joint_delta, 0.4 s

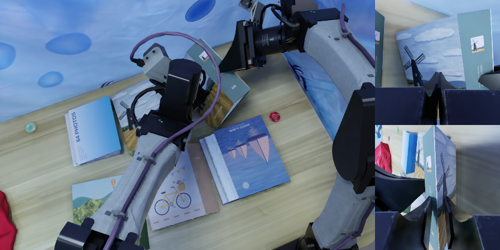R joints -15 119 92 -40 -55 0, 449 -208 133, 43 73 -53, 16 -64 -76, 18. L joints -39 120 86 -3 -10 -53, 444 -133 107, 71 -37 -59, 6 -81 58, 0. Camera 149 -2 762, 30 -11 -95, -38 -93 -1

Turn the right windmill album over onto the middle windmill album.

R501498494502500498482 L500506508495503500500
